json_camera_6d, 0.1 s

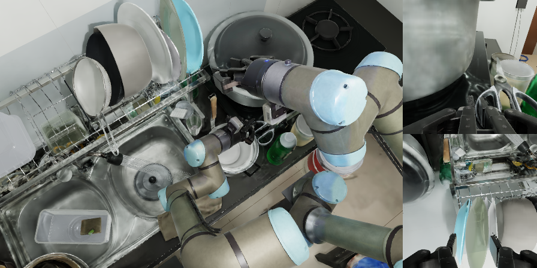R 54 -149 700, -50 -32 80, -83 45 -34, 48. L 191 -40 1162, 70 -34 63, 63 71 -32, 10. Camera 1264, 0 -36 -93
{"right": {"position": [0.054, -0.149, 0.700], "rotation": [0.253, 0.833, 0.493, -0.826, 0.451, -0.339], "gripper": 0.048}, "left": {"position": [0.191, -0.040, 1.162], "rotation": [0.334, -0.618, -0.712, 0.633, 0.707, -0.316], "gripper": 0.010}}

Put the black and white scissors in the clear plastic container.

{"right": {"position": [0.054, -0.149, 0.700], "rotation": [0.254, 0.833, 0.491, -0.826, 0.451, -0.338], "gripper": 0.048}, "left": {"position": [0.189, -0.040, 1.160], "rotation": [0.335, -0.616, -0.712, 0.632, 0.708, -0.315], "gripper": 0.000}}
